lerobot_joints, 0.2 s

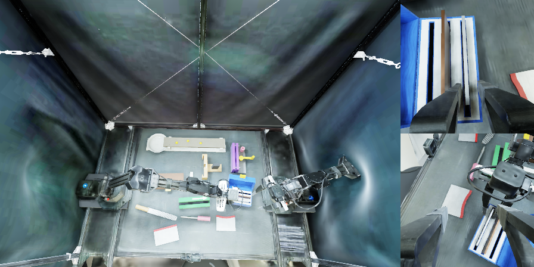R joints 18 -66 50 2 50 -2, -75 -265 286, -29 76 -58, 93 35 0, 54. L joints -2 40 -17 -9 21 11, -39 -189 78, -9 -71 -70, -99 13 0, 18. Camera -218 -1 1239, 44 -1 -90, 2 -100 2
{"right_j1.pos": 18.1, "right_j2.pos": -65.9, "right_j3.pos": 50.0, "right_j4.pos": 1.8, "right_j5.pos": 50.3, "right_j6.pos": -1.8, "right_grip.pos": 86, "left_j1.pos": -2.0, "left_j2.pos": 40.2, "left_j3.pos": -16.8, "left_j4.pos": -8.9, "left_j5.pos": 21.2, "left_j6.pos": 11.3, "left_grip.pos": 28}

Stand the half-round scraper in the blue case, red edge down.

{"right_j1.pos": 18.1, "right_j2.pos": -65.8, "right_j3.pos": 50.0, "right_j4.pos": 1.8, "right_j5.pos": 50.4, "right_j6.pos": -1.8, "right_grip.pos": 88, "left_j1.pos": -1.8, "left_j2.pos": 38.2, "left_j3.pos": -15.8, "left_j4.pos": -8.4, "left_j5.pos": 22.1, "left_j6.pos": 10.5, "left_grip.pos": 29}
